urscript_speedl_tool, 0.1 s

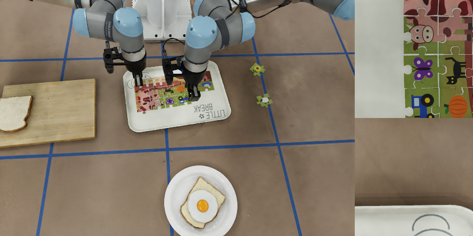R -106 811 513, -1 100 0, -18 0 98, 0. L 85 775 454, 0 100 0, -19 0 98, 54. Camera 828, 5 91 41, 100 -5 0

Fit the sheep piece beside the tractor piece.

speedl(in_tool([0.000, 0.000, 0.000, 0.00, 0.00, 0.00]), a=5) # right
rq_move(255) # right
speedl(in_tool([-0.001, 0.001, -0.024, 0.00, 0.00, 0.00]), a=5) # left
rq_move(96) # left
